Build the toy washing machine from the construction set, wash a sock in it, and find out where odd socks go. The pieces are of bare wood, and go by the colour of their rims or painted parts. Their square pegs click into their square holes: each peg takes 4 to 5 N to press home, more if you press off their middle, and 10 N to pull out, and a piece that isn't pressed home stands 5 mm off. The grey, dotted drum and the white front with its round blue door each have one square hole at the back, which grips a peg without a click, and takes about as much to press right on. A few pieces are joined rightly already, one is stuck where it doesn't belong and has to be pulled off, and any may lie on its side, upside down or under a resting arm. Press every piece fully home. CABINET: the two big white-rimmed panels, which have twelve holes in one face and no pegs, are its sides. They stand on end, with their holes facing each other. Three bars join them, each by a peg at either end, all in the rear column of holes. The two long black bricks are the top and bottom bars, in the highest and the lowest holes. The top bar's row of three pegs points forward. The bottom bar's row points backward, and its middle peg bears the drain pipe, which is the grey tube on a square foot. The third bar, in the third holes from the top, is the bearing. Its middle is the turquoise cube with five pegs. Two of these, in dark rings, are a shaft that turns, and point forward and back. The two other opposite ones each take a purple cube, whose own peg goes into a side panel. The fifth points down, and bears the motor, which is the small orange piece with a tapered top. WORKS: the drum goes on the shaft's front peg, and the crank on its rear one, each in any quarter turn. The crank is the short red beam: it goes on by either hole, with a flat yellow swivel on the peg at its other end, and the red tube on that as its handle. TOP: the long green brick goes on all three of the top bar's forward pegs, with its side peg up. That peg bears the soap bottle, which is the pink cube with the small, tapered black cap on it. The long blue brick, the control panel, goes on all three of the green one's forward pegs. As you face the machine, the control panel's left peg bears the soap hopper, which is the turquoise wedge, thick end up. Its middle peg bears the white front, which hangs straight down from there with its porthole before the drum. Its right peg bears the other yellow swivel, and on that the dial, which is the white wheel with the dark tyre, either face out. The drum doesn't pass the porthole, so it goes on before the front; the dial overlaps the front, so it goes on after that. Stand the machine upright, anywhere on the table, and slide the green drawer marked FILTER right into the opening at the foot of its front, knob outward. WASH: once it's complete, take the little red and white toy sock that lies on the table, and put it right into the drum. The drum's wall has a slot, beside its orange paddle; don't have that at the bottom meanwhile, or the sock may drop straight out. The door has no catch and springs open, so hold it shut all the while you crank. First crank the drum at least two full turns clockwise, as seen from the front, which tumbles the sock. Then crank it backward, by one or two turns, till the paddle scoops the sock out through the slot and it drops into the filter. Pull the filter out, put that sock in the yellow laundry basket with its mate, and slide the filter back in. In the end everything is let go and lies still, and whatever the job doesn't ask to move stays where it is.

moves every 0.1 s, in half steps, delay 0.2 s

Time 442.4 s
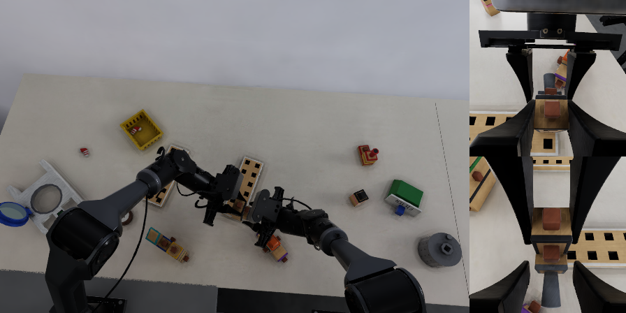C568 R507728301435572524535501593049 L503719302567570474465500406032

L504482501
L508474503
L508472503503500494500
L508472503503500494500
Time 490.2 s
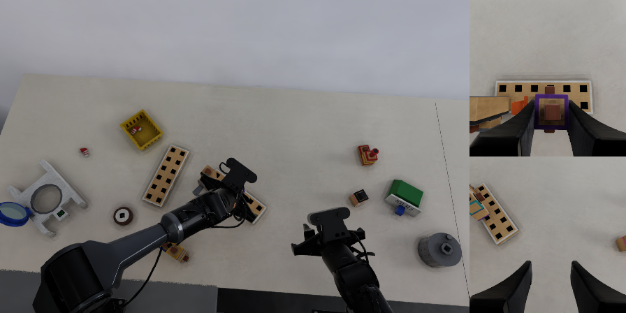C568 R547705289486579559598500522044 L500715312525588540577507437031

R496496501 L501520496
R496498501 L501518499497498503490
R496498501 L501514504
R497496503 L503514503
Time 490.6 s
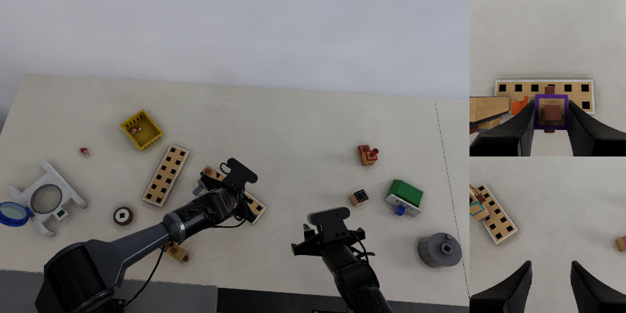C568 R547705289486579559598500522044 L500716312524588540577508436031

R497498503 L506510500
R497498503 L509508494
R496496501 L509508492
R496496501 L509508492
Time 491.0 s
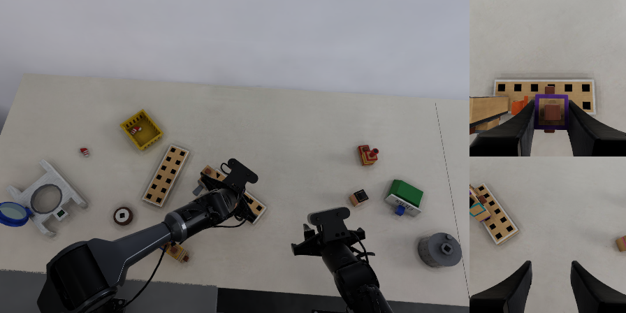C568 R547705289486579559598500522044 L500717312523589540577508437031

R496498501 L511508492
R497498503 L510508493
R497498503 L509508494
R497498503 L506508503
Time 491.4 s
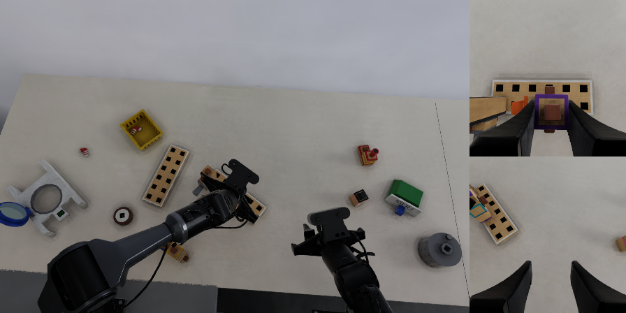C568 R547705289486579559598500522044 L501717312524589540577508437031

R496498501 L503510509
R496498501 L501510510
R497498503 L501510507
R497496503 L499510501497498500490
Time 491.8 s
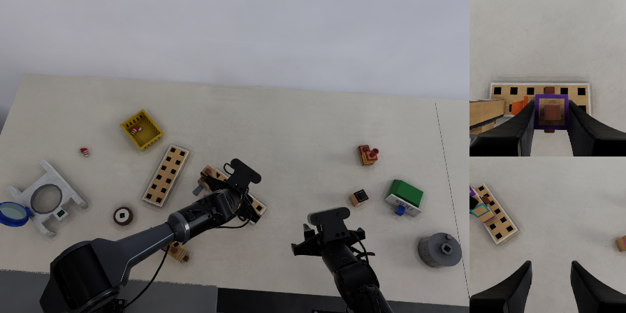C568 R547705289486579559598500522044 L503717312524588540577508437031

R497496503 L496510496497498497490
R496498501 L493510493497498494490
R496498501 L490510490497498491490
R496496501 L486510491497498491490
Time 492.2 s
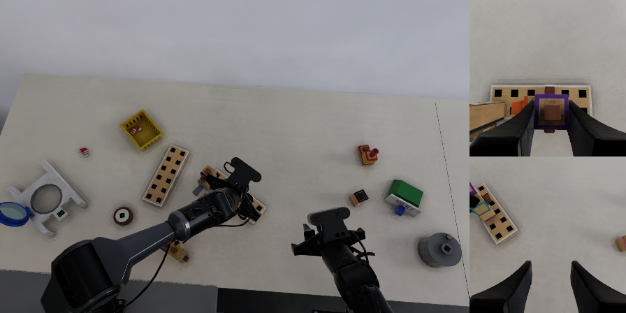C568 R547705289486579559598500522044 L503717313525588541577507437031

R497496503 L483510494496498490490
R497498503 L486510494496498493490
R497498503 L490510496
R496498501 L494510494
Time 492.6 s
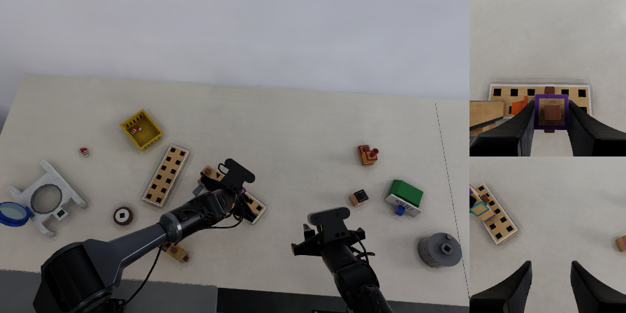C568 R547705289486579559598500522044 L501717313530586541578503437031

R496496501 L494510494
R496498501 L494510494
R496498501 L494510494
R496496501 L494510494
R496498501 L494510494
R497498503 L496510496
R497496503 L496508496
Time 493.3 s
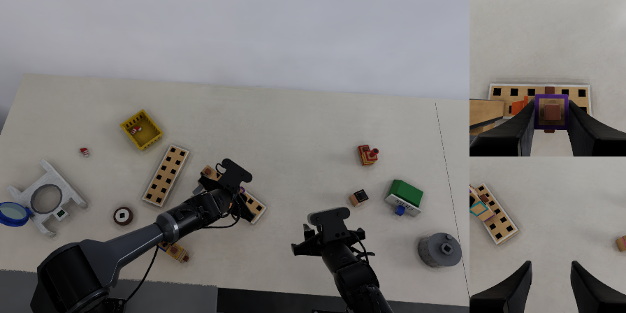C568 R547705289486579559598500522044 L501717313532586541578501437031

R497498503 L496508496
R496498501 L496508496
R496496501 L496508496
R496498501 L496508496
R497498503 L496508496
R497498503 L496508496
R497496503 L496508496
R496496501 L497508497
R496498501 L497508497
R494498503 L497508497
R496498501 L497508497
R497498503 L497508497
R497498503 L497508497
R497498503 L496506499
R496498501 L496506499
R496498501 L496506499
R496498501 L494490497
R497498503 L492476497500500500490
R497498503 L493464498
R497496503 L497454500
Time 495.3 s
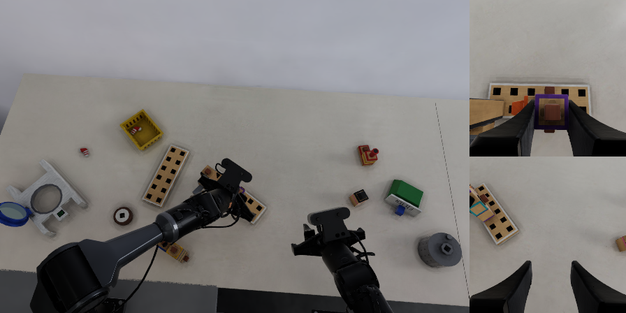C568 R547705289486579559598500522044 L500717313531586540578501437031

R496498501 L504458504504502496490
R496498501 L511458511506502492490
R496498501 L514468514507502490490
L514476514509502492490
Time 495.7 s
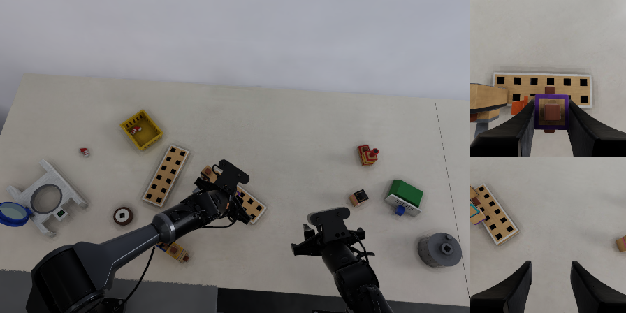C568 R547705289486579560598500522044 L497716310528589537578502438031

L515478516509502492490
L515478513509502492490
R499498501 L517476514509502492490
L515476513509502492490
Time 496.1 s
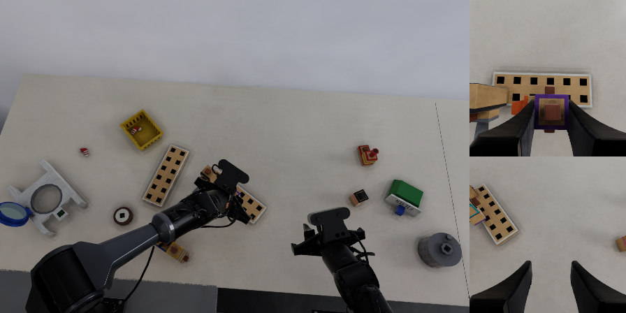C568 R547705289486579560598500522044 L497716310528589537578501438031

L517476514509502492490
L517476514509502492490
L517476514509502492490
L517476514509502492490
L517476514509502492490
L514478512507500493490
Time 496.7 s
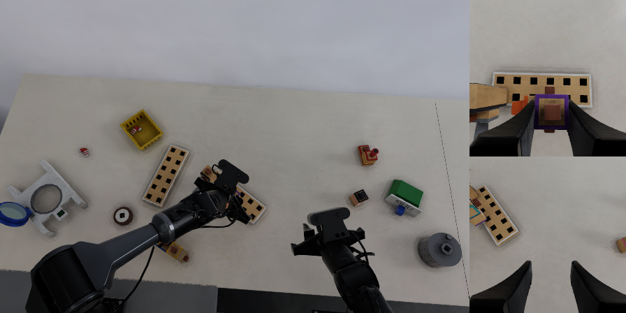C568 R547705289486579560597500522044 L498716310529588537578501437031

L511482509506500494490
L507484507
L506486506
L504488504
